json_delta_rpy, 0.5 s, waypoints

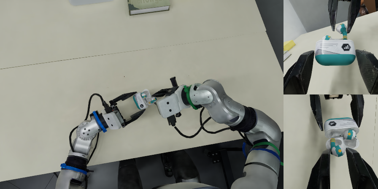R 291 -19 132, 22 66 -72, 89 16 42, 18. L 297 37 113, 30 -95 -1, -89 -28 -37, 53. Camera 157 56 747, 25 -6 -97, -20 -98 0

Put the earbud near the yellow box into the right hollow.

{"right": {"position": {"x": -1.5, "y": 3.3, "z": -3.6}, "rotation": {"roll": 0.1, "pitch": 0.2, "yaw": 0.1}, "grip": 0.15}, "left": {"position": {"x": -0.2, "y": 0.0, "z": 0.0}, "rotation": {"roll": 0.0, "pitch": 0.1, "yaw": 0.0}, "grip": 0.16}}
